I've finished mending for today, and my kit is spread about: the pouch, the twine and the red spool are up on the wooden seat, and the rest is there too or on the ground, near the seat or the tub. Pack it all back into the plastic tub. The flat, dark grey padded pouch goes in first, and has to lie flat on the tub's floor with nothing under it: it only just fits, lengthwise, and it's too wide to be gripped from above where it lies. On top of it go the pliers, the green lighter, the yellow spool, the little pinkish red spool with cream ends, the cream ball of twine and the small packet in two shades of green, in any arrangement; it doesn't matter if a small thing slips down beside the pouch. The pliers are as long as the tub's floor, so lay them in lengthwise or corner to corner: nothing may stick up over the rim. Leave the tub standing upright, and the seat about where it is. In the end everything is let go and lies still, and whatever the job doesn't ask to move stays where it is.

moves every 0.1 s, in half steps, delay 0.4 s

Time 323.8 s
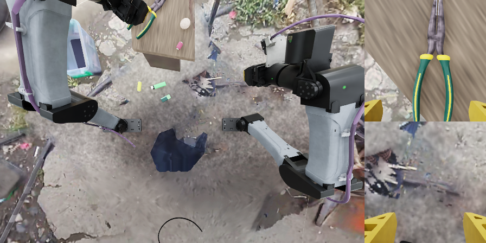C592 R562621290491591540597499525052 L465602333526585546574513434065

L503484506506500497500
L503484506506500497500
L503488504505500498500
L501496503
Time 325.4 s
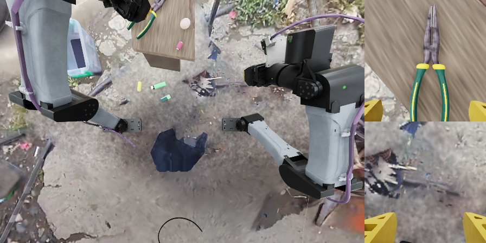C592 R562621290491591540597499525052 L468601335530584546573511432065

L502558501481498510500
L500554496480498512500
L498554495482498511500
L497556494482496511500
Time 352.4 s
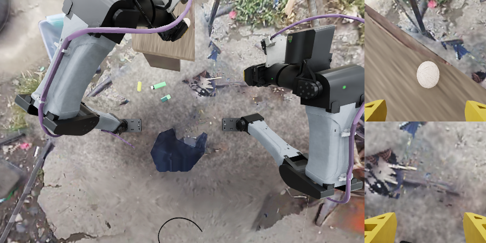C592 R562621290491591540597499525052 L496605325548575545560509421059

L541570537488498509500
L550598546483498514500
L540606539480496516500
L529592530481496513500
L515566518485496510500
L510550510489498508500
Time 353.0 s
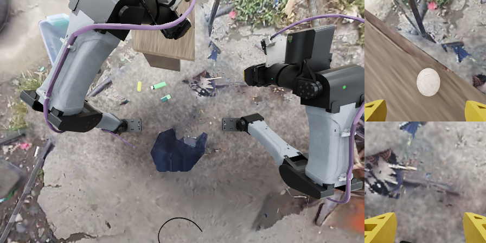C592 R562621290491591540597499525052 L498605326548575545560510421059

L507544508492498507500
L507546508492498507500
L507546508492498507500
L508548507492498507500
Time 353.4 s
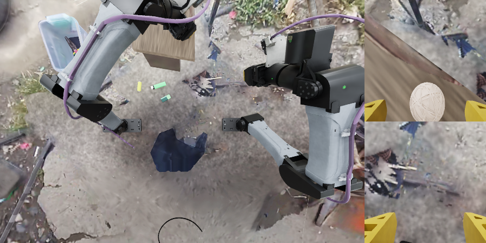C592 R562621290491591540597499525052 L503618331543581539560507420059

L508548507492498507500
L506548506490498506500
L506550506489498508500
L506550506489498508500
L504544505492498507460
L502530501494498503460
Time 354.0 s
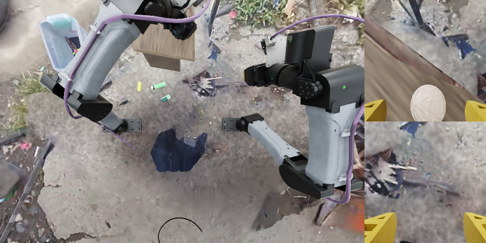C592 R562621290491591540597499525052 L503618331543581540560507420059

L499512497496500503461
L499504497499500502477
L499504497499500502477
L499504497499500502477
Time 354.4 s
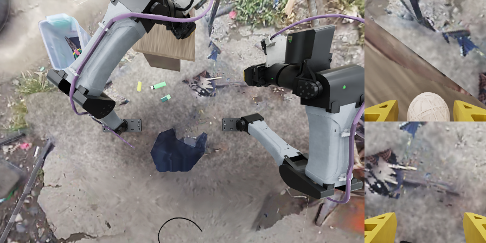C592 R562621290491591540597499525052 L504623332541583537560506421032

L499488497
L498474495
L481446494497496501490
L458422490496492500490
L399434491491480500490
L353462493485470498490
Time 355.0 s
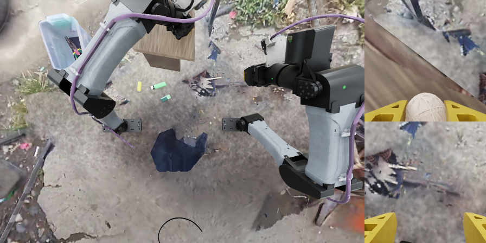C592 R562621290491591540597499525052 L504623332540584537561506421024

L310492494479460500490
L303486488484458496490
L317478482491460492490
L330480480494464490490
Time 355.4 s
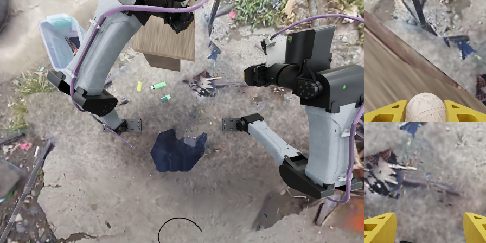C592 R562621290491591540597499525052 L500616333539583539564505424024

L336492486496464491490
L338502489498464492490
L343508497503464495490
L349510502509466496490
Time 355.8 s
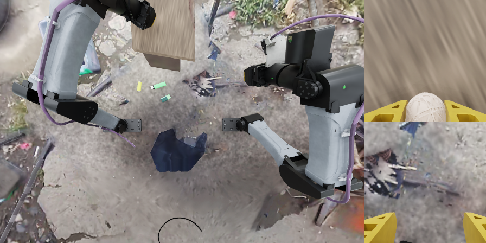C592 R562621290491591540597499525052 L467619336527588539582501442024

L351510508515468497490
L351510512517468498490
L351512517519468499490
L350512521521470500490
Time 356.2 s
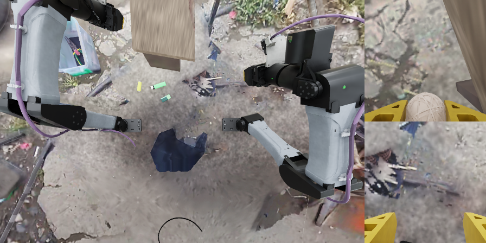C592 R562621290491591540597499525052 L439626335517591539594497465024

L349516523521470503490
L350522526521470503490
L353532530520470502490
L357542530517472503490
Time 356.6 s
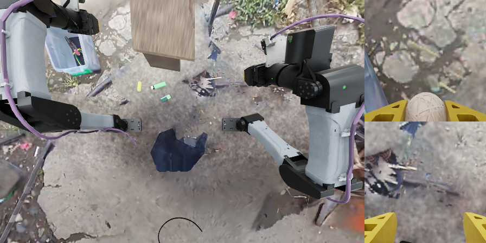C592 R562621290491591540597499525052 L412634336507591542599498489024

L373536530517476503490
L389526527517478503490
L413512524517484503490
L431504521515488502490
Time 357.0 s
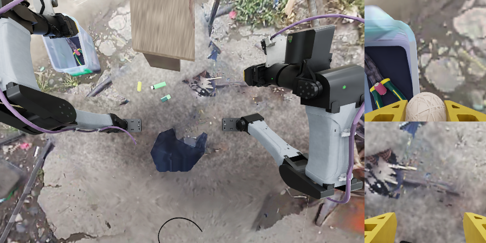C592 R562621290491591540597499525052 L386640338495588547599500511024

L456492517513494501490
L475484516512498500490
L488478514512500500490
L490478513512500500490
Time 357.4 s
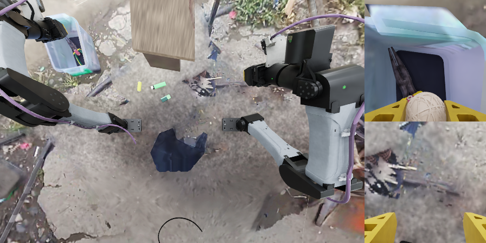C592 R562621290491591540597499525052 L369648340488587549597501524024

L491478511510500499490
L492480509510500499490
L493482508507500499490
L493482508507500499490
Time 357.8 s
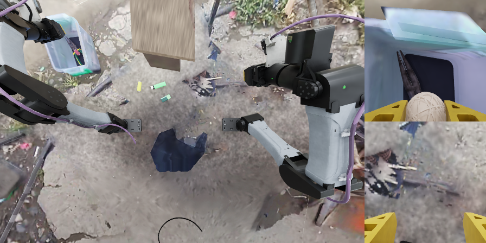C592 R562621290491591540597499525053 L366649341486586550597501526024

L494484506
L497486505
L498490503
L499494502
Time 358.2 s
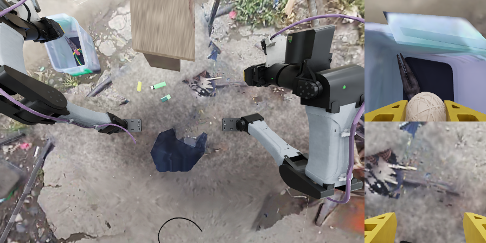C592 R562621290491591540597499525053 L366649341487585551597499526024

L500494500
L500496500
hold
hold
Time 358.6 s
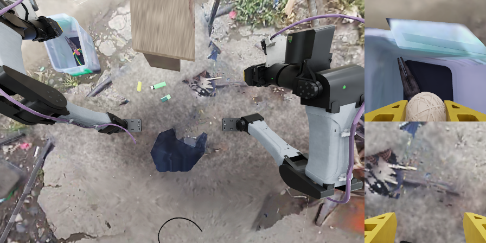C592 R562621290491591540597499525053 L365647342487584553597499526024

L501522498
L501548498500502500490
L502580497
L506610490496504495490
L504614489496504495490
L502610492495504497490
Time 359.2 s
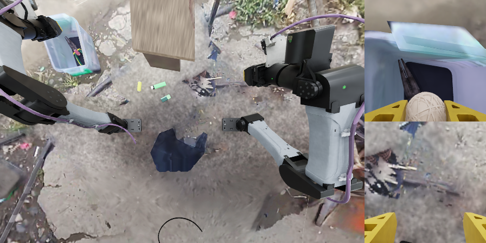C592 R562621290491591540597499525053 L365647343486583554597499526024

L501594494497504498490
L503578495
L504572493
L506572490496506500490
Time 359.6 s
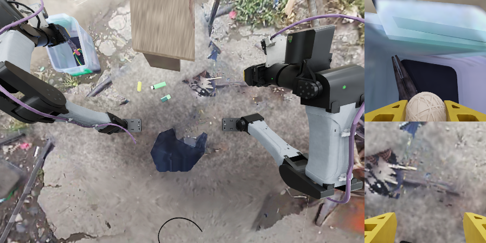C592 R562621290491591540597499525053 L365659342488583554597498526024

L507566488494504499490
L508558486494504499490
L509548484494504499514
L509542484492504498513
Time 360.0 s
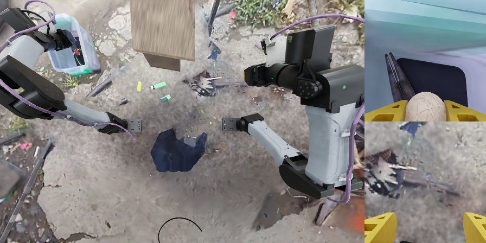C592 R562621290491591540597499525053 L365667343488582556597497525024

L510542483490504497511
L511542481490504497500
L511540481490504497500
L511540481490504497500
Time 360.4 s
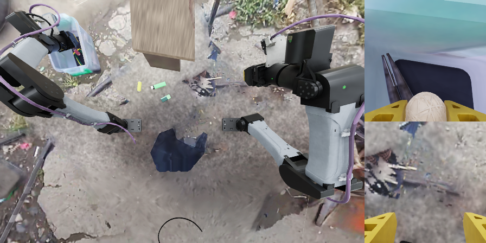C592 R562621290491591540597499525053 L364669344487582556597498525024

L512502484491504495500
L510458487493502496500
L507410492
L504370497
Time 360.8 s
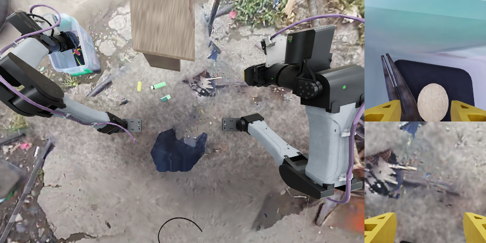C592 R562621290491591540597499525053 L364670344487581557597498525036

L508332498500516504500
L516316488497528505500
L571368448493548505500
L623430408486564504500
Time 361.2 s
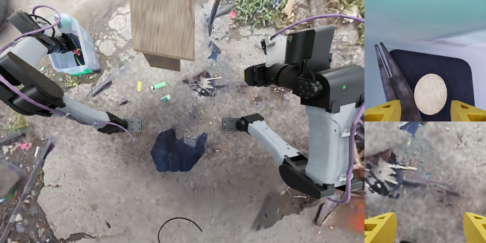C592 R562621290491591540597499525053 L365672342490585552597497524036

L666490380485572503505
L679518378485574503505
L678520391494576503505
L669514400502574505500
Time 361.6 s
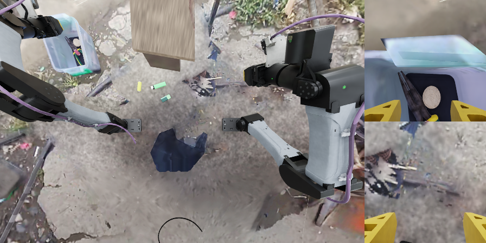C592 R562621290491591540597499525053 L366647344492582557599502511036

L663510401506572506500
L663510401510572506500
L662512403514572503500
L658514403517570503500
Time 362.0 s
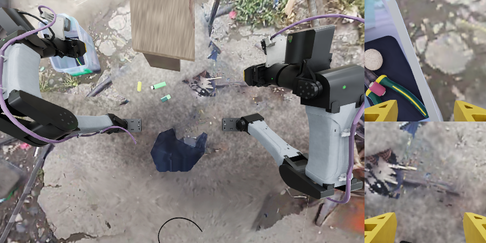C592 R562621290491591540597499525053 L391651326510586551597503475041

L654514405521568503506
L652512409526566503506
L647510415528560500506
L638512422528554500500
